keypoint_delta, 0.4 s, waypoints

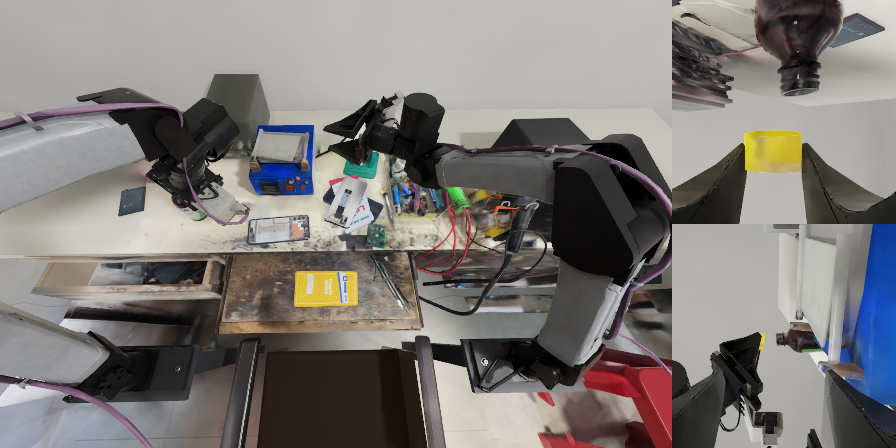R -6 378 414, -86 12 50, 15 99 3, 56. L -345 390 307, -49 82 28, -51 -1 -86, 29. Camera 633, 1 89 45, 100 -1 0

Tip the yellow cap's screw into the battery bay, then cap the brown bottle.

R500500500499496500501504500 L484502497514500528485499478
